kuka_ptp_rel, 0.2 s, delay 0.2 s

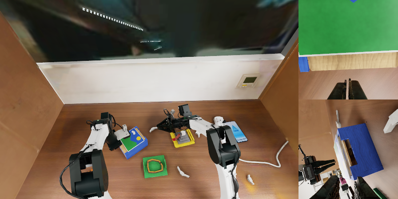R joints 14 130 92 -16 -64 45, 449 26 111, 1 94 -35, -12 -35 -93, 15. L joints 8 102 75 -59 8 68, 337 279 98, 10 -13 -99, -85 -52 -2, 0. Camera -49 68 882, 69 2 -72, 0 -100 -3

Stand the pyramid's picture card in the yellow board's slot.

R: PTP_REL {A1 0.45, A2 3.79, A3 4.77, A4 -4.18, A5 -2.33, A6 -4.84}
R: GRIP(14.3)
L: PTP_REL {A1 0.15, A2 -0.05, A3 0.00, A4 -0.01, A5 0.01, A6 0.10}
